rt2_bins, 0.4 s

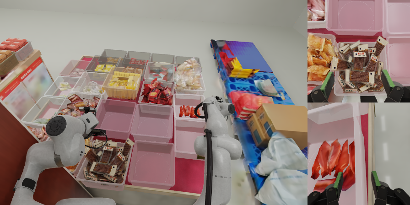R 872 -417 111, 60 23 -76, 5 -97 -26, 58. L 345 334 439, 48 0 -88, 2 -100 2, 90. Camera -101 3 1191, 68 3 -73, 8 -100 3

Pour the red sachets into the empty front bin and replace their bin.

0 127 129 120 128 128 128 125 128 128 128 128 128 128 1
